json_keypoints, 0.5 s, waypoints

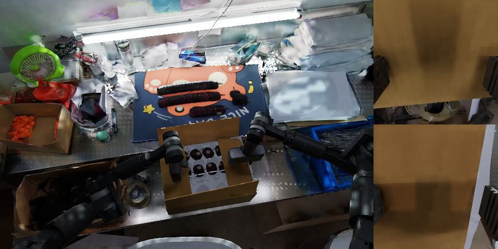R 453 -255 183, 1 1 -100, 12 -99 -1, 73. L 415 37 194, -13 -2 -99, -98 -13 14, 73. Camera 53 -19 1314, 47 0 -88, -2 -100 -2
{"right": {"points": [452.7, -255.6, 302.9, 447.5, -208.3, 183.2, 459.1, -301.1, 182.6]}, "left": {"points": [430.9, 39.4, 313.1, 369.2, 31.4, 200.5, 460.3, 43.6, 187.9]}}

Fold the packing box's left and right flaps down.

{"right": {"points": [451.7, -250.3, 292.7, 446.6, -203.8, 172.9, 458.4, -295.3, 172.5]}, "left": {"points": [431.8, 29.5, 300.8, 370.0, 20.5, 188.5, 460.3, 32.8, 175.5]}}
